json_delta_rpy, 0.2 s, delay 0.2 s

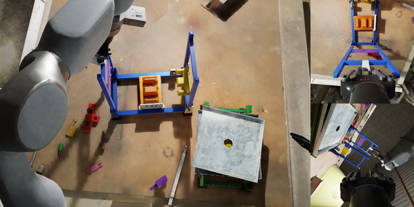R 385 -351 263, 44 89 5, -53 22 82, 27. L 559 259 347, -4 25 -97, -99 -15 0, 23. Camera 156 56 1149, 32 3 -95, 8 -100 0

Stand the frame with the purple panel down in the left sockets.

{"left": {"position": {"x": -0.5, "y": 0.9, "z": -7.3}, "rotation": {"roll": 0.1, "pitch": 0.1, "yaw": 0.0}, "grip": 0.00}}
